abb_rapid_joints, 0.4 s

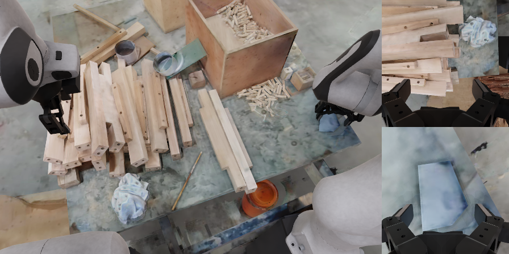R joints -14 12 -13 -156 11 167 -57, 344 -491 23, -1 1 -100, -43 -90 0, 84. L joints 0 -41 0 -153 0 114 45, 337 299 315, 2 0 -100, -100 1 -2, 85. Camera -67 72 882, 48 -8 -87, -18 -98 -1
T_ROB_R: MoveAbsJ [-14.0,12.1,-12.5,-155.8,11.3,167.0,-56.6], vmax, fine, tool0;
T_ROB_R: g_MoveTo 83.6;
T_ROB_L: MoveAbsJ [-0.3,-40.9,0.0,-153.1,0.3,113.7,44.9], vmax, fine, tool0;
T_ROB_L: g_MoveTo 84.9;

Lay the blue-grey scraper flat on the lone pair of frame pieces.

T_ROB_R: MoveAbsJ [-15.7,14.6,-10.4,-155.0,13.5,168.7,-58.4], vmax, fine, tool0;
T_ROB_R: g_MoveTo 53.5;
